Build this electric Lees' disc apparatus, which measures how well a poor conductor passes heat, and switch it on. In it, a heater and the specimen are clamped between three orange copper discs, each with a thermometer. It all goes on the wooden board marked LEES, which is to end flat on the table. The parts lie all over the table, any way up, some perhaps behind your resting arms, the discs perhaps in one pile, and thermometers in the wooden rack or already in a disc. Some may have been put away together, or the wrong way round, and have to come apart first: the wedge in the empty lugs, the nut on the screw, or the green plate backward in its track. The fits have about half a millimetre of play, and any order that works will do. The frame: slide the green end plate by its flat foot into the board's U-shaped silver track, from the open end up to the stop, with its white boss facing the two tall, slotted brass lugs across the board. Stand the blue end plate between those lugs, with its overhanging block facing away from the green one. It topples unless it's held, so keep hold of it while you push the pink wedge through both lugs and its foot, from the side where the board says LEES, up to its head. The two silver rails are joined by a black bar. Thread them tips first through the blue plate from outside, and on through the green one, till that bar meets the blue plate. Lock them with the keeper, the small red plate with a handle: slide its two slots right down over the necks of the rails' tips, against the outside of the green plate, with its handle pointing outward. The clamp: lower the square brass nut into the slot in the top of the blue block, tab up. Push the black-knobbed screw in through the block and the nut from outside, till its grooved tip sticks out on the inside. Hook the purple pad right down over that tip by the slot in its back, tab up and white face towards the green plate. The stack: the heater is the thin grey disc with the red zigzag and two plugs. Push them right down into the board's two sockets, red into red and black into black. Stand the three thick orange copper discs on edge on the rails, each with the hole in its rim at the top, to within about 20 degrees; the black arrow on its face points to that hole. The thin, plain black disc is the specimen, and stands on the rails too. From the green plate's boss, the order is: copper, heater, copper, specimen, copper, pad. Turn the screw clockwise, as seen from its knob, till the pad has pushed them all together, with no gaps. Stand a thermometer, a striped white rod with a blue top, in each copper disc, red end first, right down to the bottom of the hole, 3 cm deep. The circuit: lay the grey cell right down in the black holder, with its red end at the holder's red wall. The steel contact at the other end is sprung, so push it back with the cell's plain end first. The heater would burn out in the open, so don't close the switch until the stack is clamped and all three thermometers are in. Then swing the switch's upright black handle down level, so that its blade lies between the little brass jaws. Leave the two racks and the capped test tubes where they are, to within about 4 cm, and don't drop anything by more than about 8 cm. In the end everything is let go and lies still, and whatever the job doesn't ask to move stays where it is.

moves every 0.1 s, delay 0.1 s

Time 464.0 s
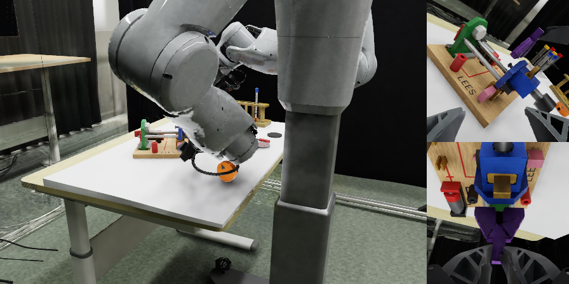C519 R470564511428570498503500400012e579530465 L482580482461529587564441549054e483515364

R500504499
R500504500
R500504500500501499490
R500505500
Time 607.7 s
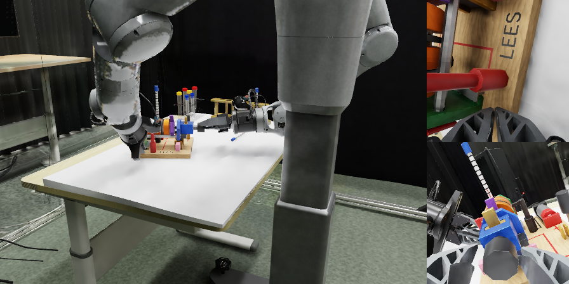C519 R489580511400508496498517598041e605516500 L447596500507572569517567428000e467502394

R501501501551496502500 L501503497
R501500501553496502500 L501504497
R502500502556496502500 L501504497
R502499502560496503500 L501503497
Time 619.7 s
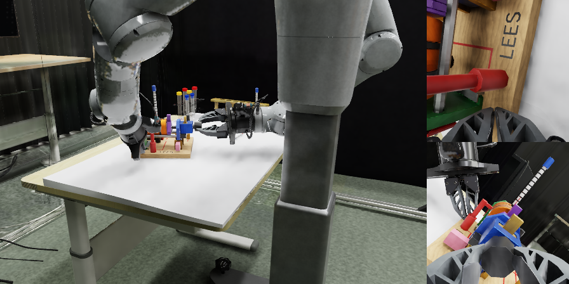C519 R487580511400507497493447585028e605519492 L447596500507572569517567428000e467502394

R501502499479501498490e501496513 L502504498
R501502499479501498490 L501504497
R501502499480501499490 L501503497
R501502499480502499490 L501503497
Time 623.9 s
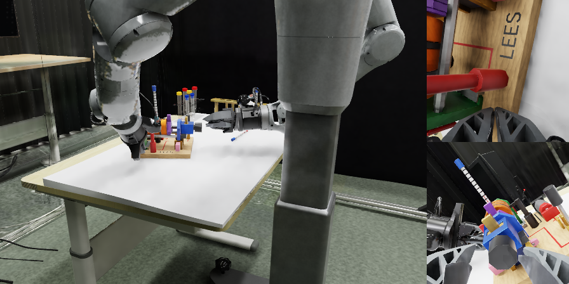C519 R493578512400507497502562579045e608515498 L447596500507572569517567428000e467502394

R505500499 L501503497
R505500499 L501503497
R505500499 L502503498
R505500499 L502503498
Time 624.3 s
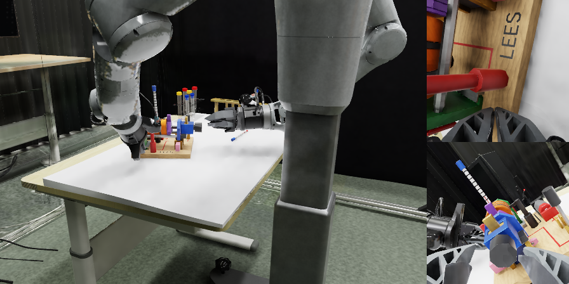C519 R494577512400507497502562579045e609514498 L447596500507572569517567428000e467502394

R505500499 L501504497
R505500499 L501504497
R505500499 L501503497
R505500499 L501503497
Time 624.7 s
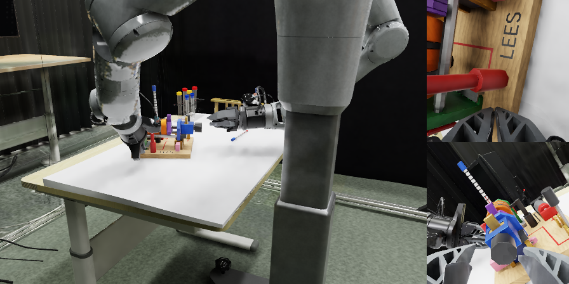C519 R496577512400507497502562579045e610513498 L447596500507572569517567428000e467502394

R505499499 L501503497
R504500499 L502503498
R502501499 L502503498
R501501499 L501504497
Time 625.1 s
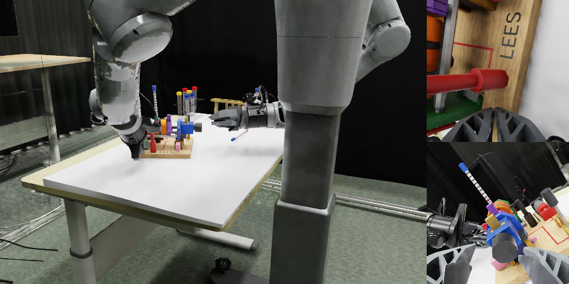C519 R497577512400507497502562579045e611512498 L447596500507572569517567428000e467502394

L501504497
R501501499 L501503497
R501501499 L501503497
R501501499 L501503497
L502503498
L502503498
L501504497
L501495495
L501487493
L499474489504501501500
L497465488509501503500
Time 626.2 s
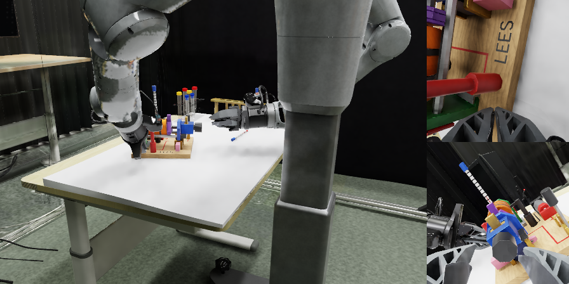C519 R497577512400507497502562579045e611512498 L448590496507571570515569429000e465500386

L497464483515500504517
L500464482519501505517
L500468477519501505530
L501468478518501504519
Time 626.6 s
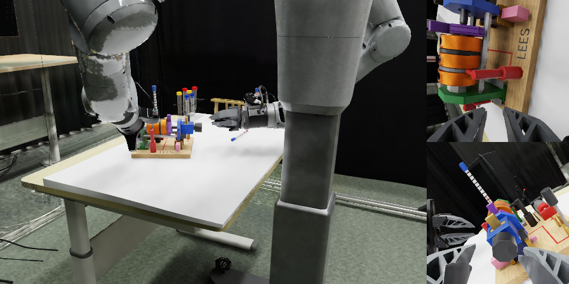C519 R497577512400507497502562579045e611512498 L448576488504551586509586449027e465497370

L501469478518501504528
L500469479518501504519
L499474481515501504520
L498478484513501503511
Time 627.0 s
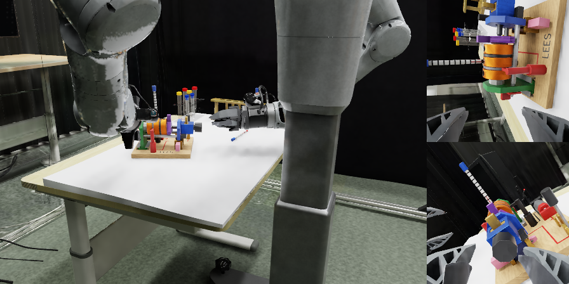C519 R497577512400507497502562579045e611512498 L448566481503532595503595468054e467496361

L499487492507500502506
L497497497
L498498501
L498498501
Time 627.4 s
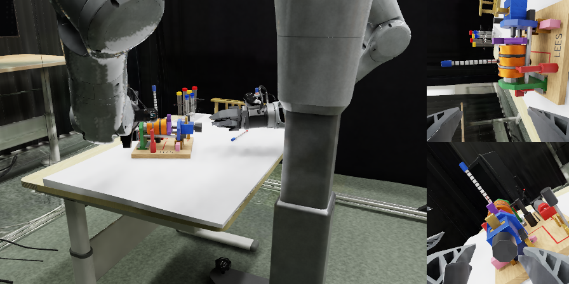C519 R497577512400507497502562579045e613511499 L449563479503526597501597474059e468495358

L497498501
L497498501
L497498501
L498498501
L498498501
L498498500
L498498500
L498498501
L498499500
L498499500
L498498500
L498498500
L498499500
L498499500
L498498501
L498498501
L498499500
L498499500
L498498500
L498498500
L498499500
R500478500 L498499500
R500456500 L498498500
R501444501 L498498500
R502445500 L498499500
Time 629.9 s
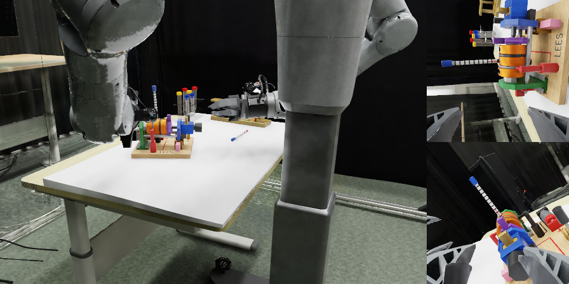C519 R496563512400508497503562579045e618504501 L449563479503526597501597474059e468495358

R502445499 L498499500
R502444499 L498498500
R502444499 L498498500
R501445499 L498499500
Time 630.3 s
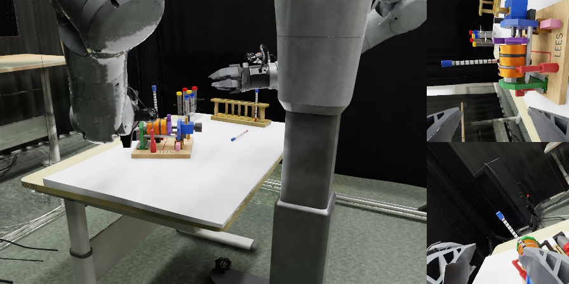C519 R497541512400508497503562579045e626491504 L449563479503526597501597474059e468495358

R501445499 L498499500
R501445500 L498498500
R501467500e510487488 L498498500
R501489500e505498491 L498499500
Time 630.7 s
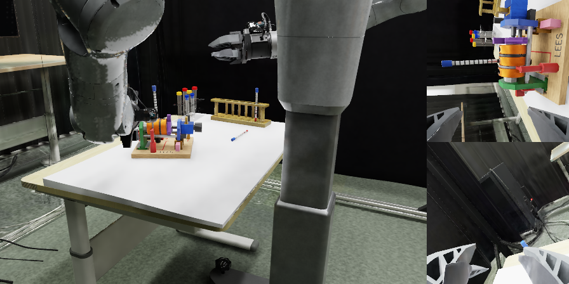C519 R497522511400508496502562579045e630481503 L449563479503526597501597474059e468495358

R501499502 L498499500
R500498501 L498499500
R500498501 L498498500
R500498501 L498498500
L498499500
L498499500
L498499500
L498499500
L499499500
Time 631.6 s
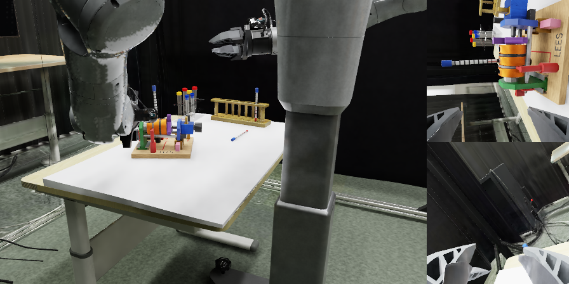C519 R497522512400508497502562579045e631481502 L448563479503526597501597474059e468495358

L499498501
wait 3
R500502500501499500500e499501501
R500506499505495499500e497502505
R500515500511490497500e495504509
R501523502516486495500e492506514
R504531507519483493500e489507517
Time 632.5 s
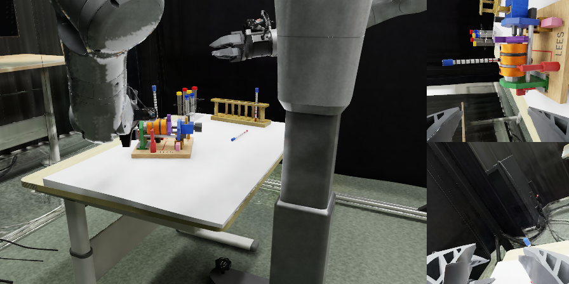C519 R498527511402512485493550586045e629482505 L448563479503526597501597474059e468495358

R508539515522481490500e487507521
R513545527524481487500e484506523
R518548539524481484500e483505524
R524549554524483480500e481504525
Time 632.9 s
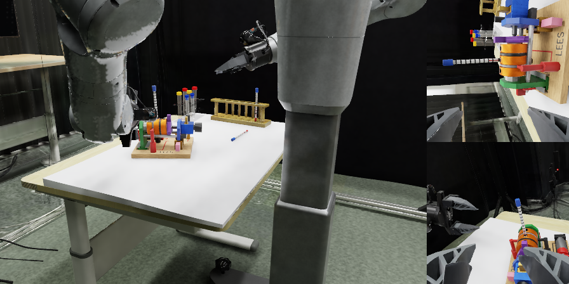C519 R504545518414538465472524593045e624484513 L448563479503526597501597474059e468495358

R530544569524486477500e480502526
R535535579522490476500e480499525
R538524586519495476500e480497524
R541512588517499476500e481496522
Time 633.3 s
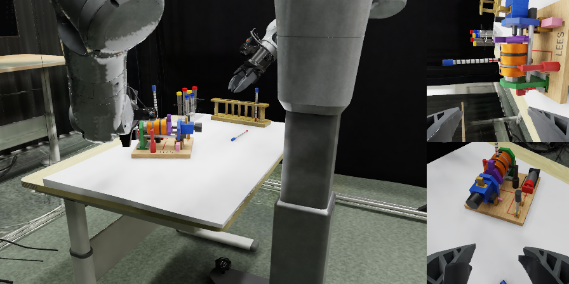C519 R519562547441574469462508592045e616485523 L448563479503526597501597474059e468495358

R541500585515503477500e482494520
R539491577512506480500e484493517
R535486565509507483500e486493515
R530484552507507487500e488494512
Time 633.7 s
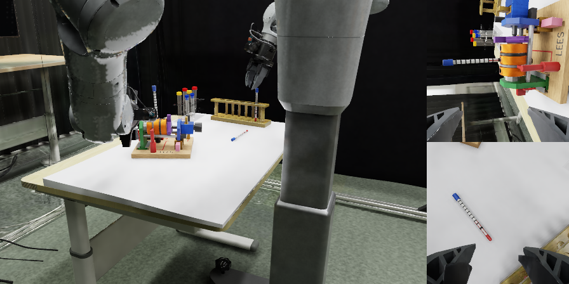C519 R537561577466593486468503595045e610482529 L448563479503526597501597474059e468495358

R521485538505506491500e491495509
R513491523503504495500e495496505
R504496510501502498500e497498503
R502499503
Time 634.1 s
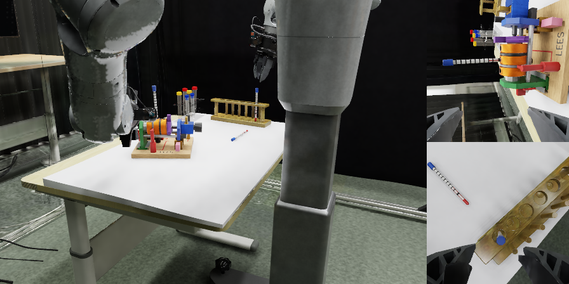C519 R542557587473596491474501596045e607481532 L448563479503526597501597474059e468495358

hold
hold
hold
R499506501500501499495
R496511500501500499495
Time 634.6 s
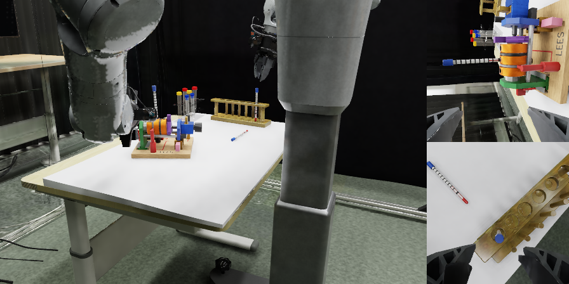C519 R542558587474596492474501597042e607481533 L448563479503526597501597474059e468495358

R496512499501500498490
R496512499500500499490
R495513500500500500490
R496512500500500500493
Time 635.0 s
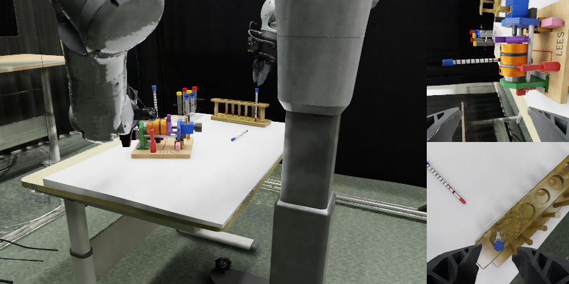C519 R541563586475596492474501597031e605481533 L448563479503526597501597474059e468495358

R497510499e496496504
R498507500e497496503
R500507500
R499506500
